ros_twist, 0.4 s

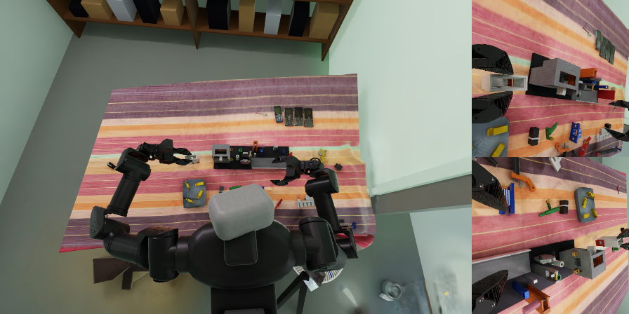R 337 -177 118, 13 71 -69, 98 -18 0, 92. L 429 237 150, 6 -70 -71, -100 -9 1, 27. Camera 66 0 1286, 30 0 -96, -5 -100 -2

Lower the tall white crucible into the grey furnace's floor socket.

right_twist: {linear: {x: 0.000, y: 0.000, z: 0.000}, angular: {x: 0.00, y: 0.00, z: 0.00}}
right_gripper: {position: 0.092}
left_twist: {linear: {x: 0.000, y: 0.001, z: 0.004}, angular: {x: 0.00, y: 0.00, z: 0.00}}
left_gripper: {position: 0.000}
